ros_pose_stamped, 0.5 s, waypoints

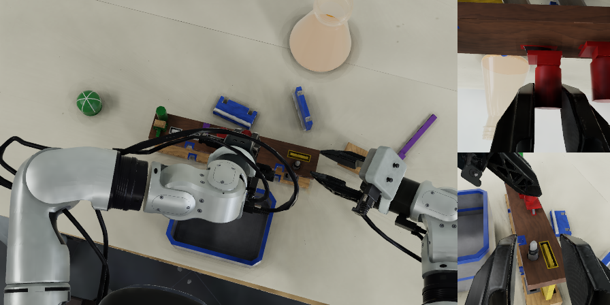R 314 -130 133, 24 94 -26, 97 -25 -1, 28. L 340 -17 110, 70 -4 -71, 4 100 -2, 15. Camera 102 -44 918, 25 6 -97, 22 -98 0
right_pose: {position: {x: 0.3140, y: -0.1302, z: 0.1333}, orientation: {x: -0.630, y: -0.483, z: -0.479, w: 0.376}}
right_gripper: {position: 0.0281}
left_pose: {position: {x: 0.3405, y: -0.0174, z: 0.1096}, orientation: {x: 0.014, y: 0.925, z: -0.015, w: 0.379}}
left_gripper: {position: 0.0154}

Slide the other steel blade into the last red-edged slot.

right_pose: {position: {x: 0.3141, y: -0.1302, z: 0.1332}, orientation: {x: -0.629, y: -0.483, z: -0.479, w: 0.376}}
right_gripper: {position: 0.0283}
left_pose: {position: {x: 0.3402, y: -0.0199, z: 0.1063}, orientation: {x: 0.021, y: 0.926, z: -0.001, w: 0.378}}
left_gripper: {position: 0.0000}
